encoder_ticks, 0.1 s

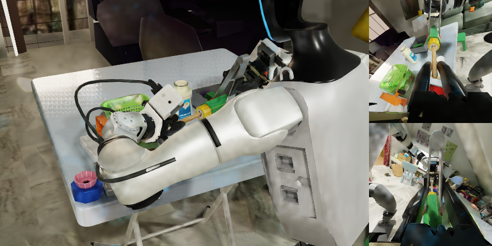R joints -16 -48 -9 -4 45 -15 81, 223 -115 196, 11 99 1, 91 -11 41, 34. L joints -55 64 -53 -1 -38 -20 -44, 263 20 142, 6 -94 -34, -91 9 -41, 9. Camera -261 594 571, 58 -66 -48, -75 -66 0
1870,1499,1943,1998,2561,1873,2970,34,1426,2771,1449,2040,1611,1817,1543,9

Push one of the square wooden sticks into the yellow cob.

1870,1499,1943,1997,2560,1873,2971,0,1420,2761,1443,2023,1623,1838,1562,0
